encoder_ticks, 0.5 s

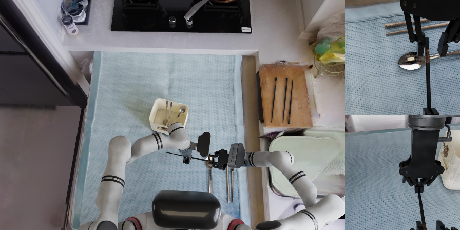R joints 20 77 -122 -86 -77 -53 106, 303 -128 121, 12 68 -72, 99 -17 0, 25. L joints -80 -106 142 57 97 68 -142, 320 -28 91, -3 -16 -99, -99 17 0, 5. Camera 37 22 1385, 35 2 -94, 3 -100 -1
2271,2927,661,1071,1176,1443,3260,25,1139,838,3659,2694,3153,2824,428,5

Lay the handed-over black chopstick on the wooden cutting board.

2281,2955,643,1087,1157,1461,3264,26,1138,835,3659,2690,3153,2824,430,0
